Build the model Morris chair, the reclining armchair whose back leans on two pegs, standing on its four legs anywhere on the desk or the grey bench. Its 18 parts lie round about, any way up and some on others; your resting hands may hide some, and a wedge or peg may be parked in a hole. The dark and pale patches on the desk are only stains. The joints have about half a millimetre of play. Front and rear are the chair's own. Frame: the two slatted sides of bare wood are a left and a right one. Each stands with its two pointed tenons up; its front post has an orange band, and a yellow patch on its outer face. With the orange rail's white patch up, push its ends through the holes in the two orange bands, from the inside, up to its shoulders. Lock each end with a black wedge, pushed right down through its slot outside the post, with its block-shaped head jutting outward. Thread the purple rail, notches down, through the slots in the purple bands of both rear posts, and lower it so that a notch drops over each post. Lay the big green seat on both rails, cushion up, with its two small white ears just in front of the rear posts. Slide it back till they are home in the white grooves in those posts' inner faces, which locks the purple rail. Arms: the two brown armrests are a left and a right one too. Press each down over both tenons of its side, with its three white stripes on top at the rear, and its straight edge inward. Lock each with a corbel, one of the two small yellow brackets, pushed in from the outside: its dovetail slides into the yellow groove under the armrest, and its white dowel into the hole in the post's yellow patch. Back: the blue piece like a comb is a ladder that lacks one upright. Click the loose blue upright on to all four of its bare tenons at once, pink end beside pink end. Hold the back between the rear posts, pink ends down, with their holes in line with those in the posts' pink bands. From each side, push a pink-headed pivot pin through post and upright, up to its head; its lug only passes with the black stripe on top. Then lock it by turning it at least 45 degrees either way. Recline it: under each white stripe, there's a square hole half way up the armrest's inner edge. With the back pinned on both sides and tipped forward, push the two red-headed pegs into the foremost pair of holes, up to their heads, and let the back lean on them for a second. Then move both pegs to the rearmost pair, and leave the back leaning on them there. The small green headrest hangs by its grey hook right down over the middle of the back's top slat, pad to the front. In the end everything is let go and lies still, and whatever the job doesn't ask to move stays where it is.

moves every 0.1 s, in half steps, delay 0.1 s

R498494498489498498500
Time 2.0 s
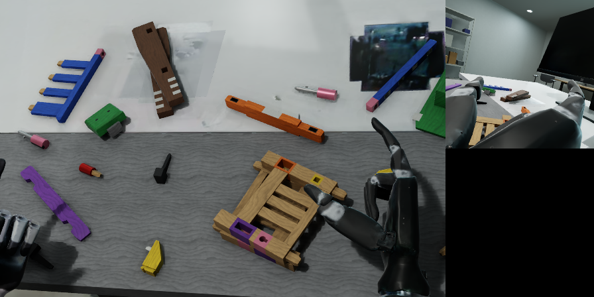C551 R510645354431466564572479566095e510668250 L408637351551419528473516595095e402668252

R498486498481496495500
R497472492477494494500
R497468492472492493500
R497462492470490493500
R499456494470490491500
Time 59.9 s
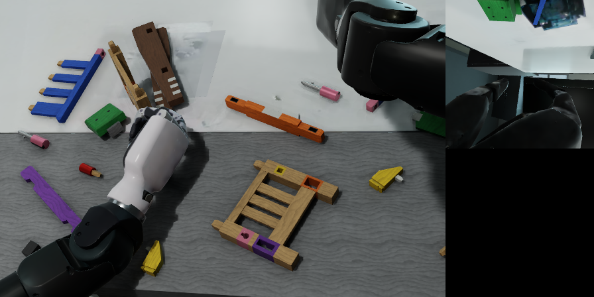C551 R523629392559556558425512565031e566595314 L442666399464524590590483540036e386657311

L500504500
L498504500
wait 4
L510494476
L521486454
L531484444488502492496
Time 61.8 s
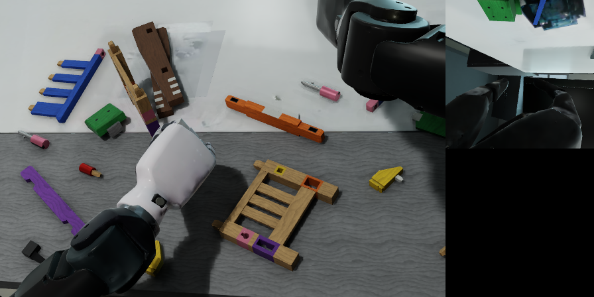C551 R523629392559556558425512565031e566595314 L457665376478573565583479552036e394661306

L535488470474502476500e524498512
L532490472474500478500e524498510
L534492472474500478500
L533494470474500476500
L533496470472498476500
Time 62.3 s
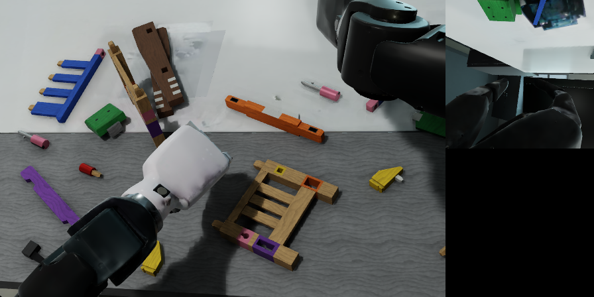C551 R523629392559556558425512565031e566595314 L465665367493590544579478557036e401662306

L531502470472498476500
L533504470472500476500
L531508468470500479500
L529512469470498479500
L531514468470498477500
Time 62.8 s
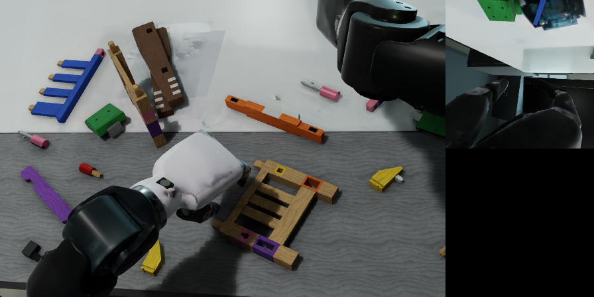C551 R523629392559556558425512565031e566595314 L473667359511597520575479562036e407663304

L529516467470498479500
L527516469472498480500
L527516471472500480500
L524514476475500482500e504504489
L521512480479498483500e502504489
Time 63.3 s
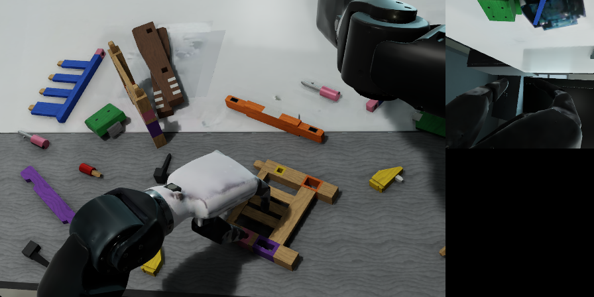C551 R523629392559556558425512565031e566595314 L480671351528596495572483567036e412665299

L517510483484498487500
L515510483484498489500
L510506490490498491500
L509504492492500491500
L510504490490500491500
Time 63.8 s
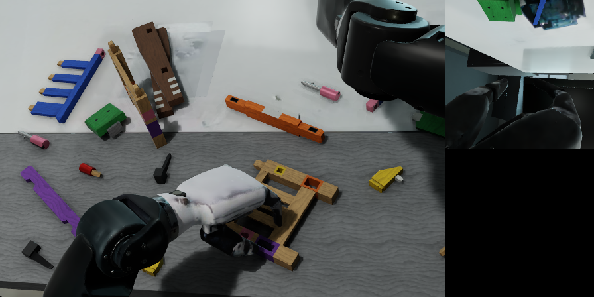C551 R523629392559556558425512565031e566595314 L483673347536592483570485570036e413666297

L509506492491498493500
L510504490490498491500
L510504490488500492500
L509506492491500493500
L506502497495498497500
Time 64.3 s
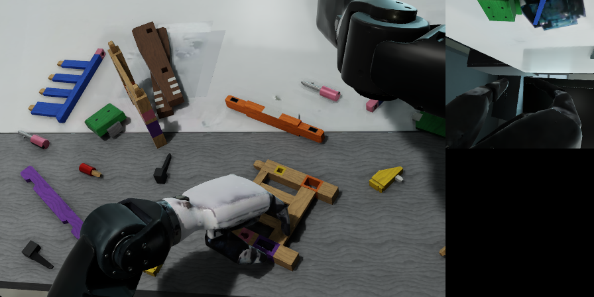C551 R523629392559556558425512565031e566595314 L486675344541588476569487571036e414666295

hold
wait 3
L504502497
L507506495
L507504495
L506506497
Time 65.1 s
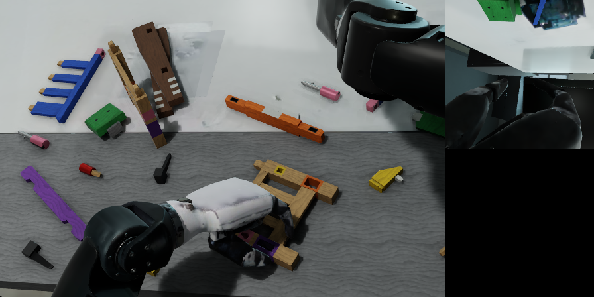C551 R523629392559556558425512565031e566595314 L487676343543587475569487572036e415667294

L506504497
L506508497
L506510497
L506510497
L504508497
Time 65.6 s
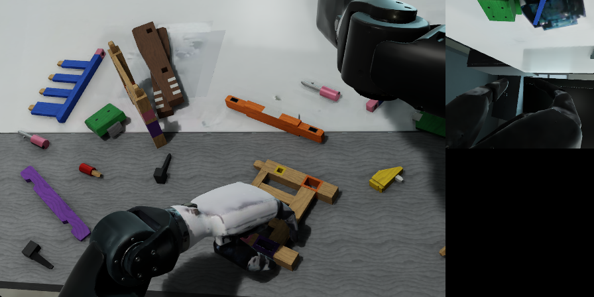C551 R523629392559556558425512565031e566595314 L488677343543587475568487572036e415667292

L502506498
L500506500
L498508502
L498508502
L498506500
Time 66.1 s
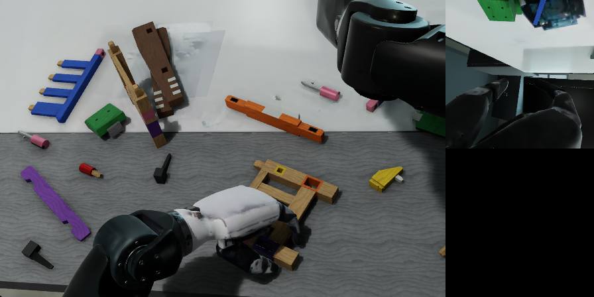C551 R523629392559556558425512565031e566595314 L488678342543586475568487572036e415667292

L500504500
L500504500
L500504500
L500506498
L500506498
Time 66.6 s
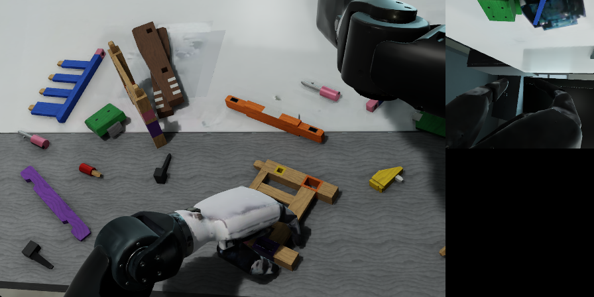C551 R523629392559556558425512565031e566595314 L489679342544586475568487572036e415667291

L500508498
L500500500
L500500500500500500500
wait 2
L498502498500502502500
L498502498501504504500
L498504498501502504487
L498508498500502502487
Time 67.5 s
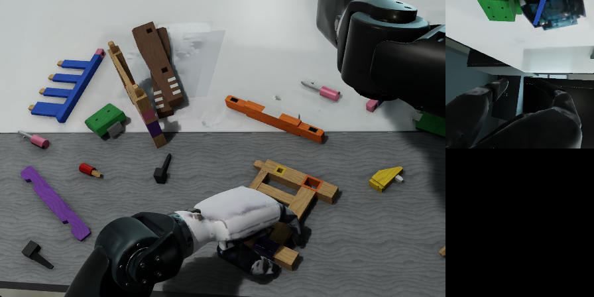C551 R523629392559556558425512565031e566595314 L489679342544586475568486572033e415667291

L498506500500502502474
L498504500500500502479
L498502500500500500485
L498500500500500500485
L498502500500500502485
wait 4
L499480508507500503490
L500460514513500506490
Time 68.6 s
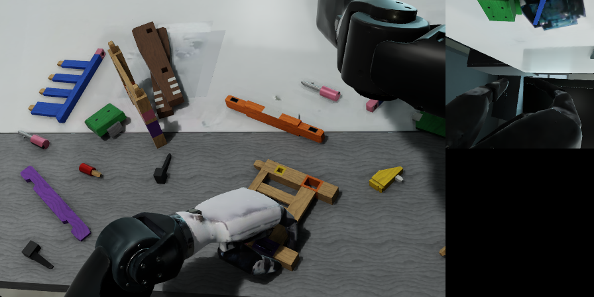C551 R523629392559556558425512565031e566595314 L488680342542587475569487571020e415667292

L498460527522500510490
L500464536531502513490
L500472538531504517490
L500474538532502519490
L503472540532502519490
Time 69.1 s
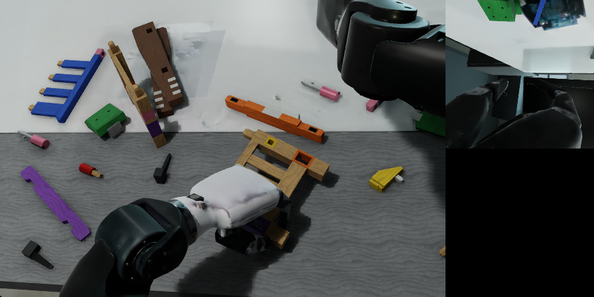C551 R523629392559556558425512565031e566595314 L486675349529596493571483569020e415665298

L504472538532502519490
L503472540532502519490
L502474538530500521490
L502472538528500522490
L508472535528500522490
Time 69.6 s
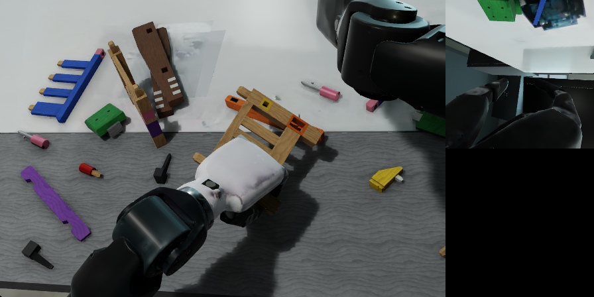C551 R523629392559556558425512565031e566595314 L484671360509598519574481565020e417662305

L506472537528500522490
L506474535526500524490
L506472535525498526490
L508472535524498524490
L508472533524498524490
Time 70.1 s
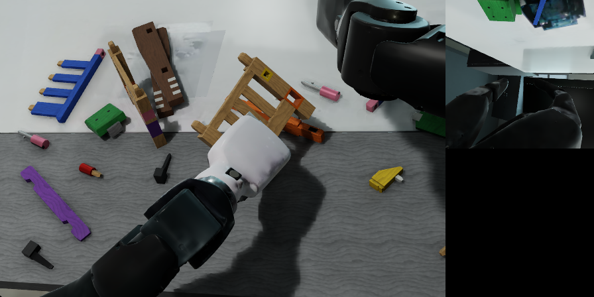C551 R523629392559556558425512565031e566595314 L482667369486591540576485563020e420658311

L506474534523496527490
L507474531523496529490e533484513
L509474531523498529490e534484508
R482482503 L510480525516498524490
R465464508 L508480525516496524490
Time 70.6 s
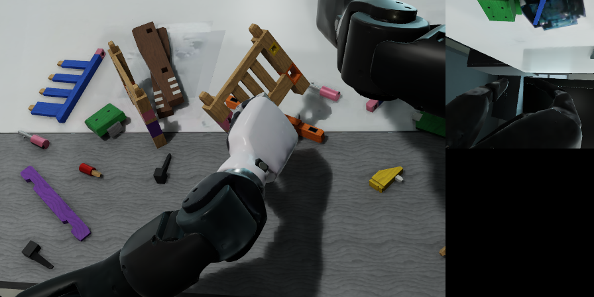C551 R524629392560556557426512566031e565595314 L481662378462575554576492564020e425654316

R447446513 L508480521516496520490
R436438517502496502500 L511482514511498514490
R446448515 L510486509508500509490
R441456512504498501500 L508486509507500507490
R433462509 L507488507505500507490e515498495
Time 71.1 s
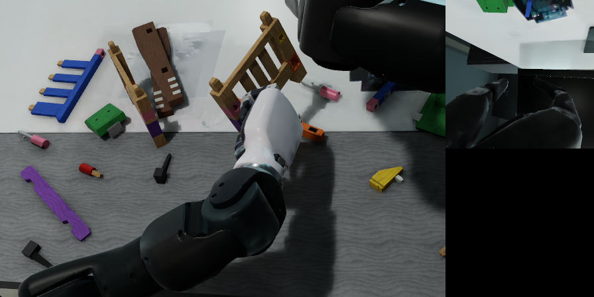C551 R515620394560556557426513566031e558590320 L480660382449563559575498566020e429651318

R426466509 L507488505505500507490e515500493
R422486507 L510494500
R420506506e439486533 L510496498
R425514503e444486530 L508496499
R431522500 L508496499
